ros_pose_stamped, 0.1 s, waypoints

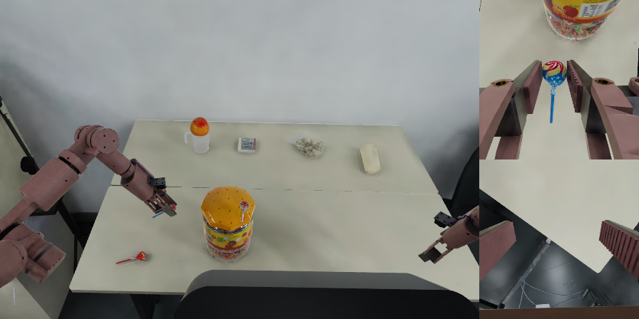R 386 -444 215, 28 1 -96, 61 -78 17, 81. L 548 238 143, 8 -47 -88, -99 -12 -3, 26. Camera -80 49 935, 73 -1 -68, 1 -100 2
right_pose: {position: {x: 0.3860, y: -0.4438, z: 0.2151}, orientation: {x: 0.934, y: 0.330, z: 0.133, w: 0.042}}
right_gripper: {position: 0.0812}
left_pose: {position: {x: 0.5479, y: 0.2383, z: 0.1433}, orientation: {x: 0.724, y: -0.644, z: 0.194, w: 0.154}}
left_gripper: {position: 0.0260}

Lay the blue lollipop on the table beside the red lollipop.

right_pose: {position: {x: 0.3859, y: -0.4436, z: 0.2151}, orientation: {x: 0.934, y: 0.330, z: 0.133, w: 0.042}}
left_pose: {position: {x: 0.5302, y: 0.3147, z: 0.0674}, orientation: {x: 0.736, y: -0.661, z: 0.108, w: 0.099}}
left_gripper: {position: 0.0119}
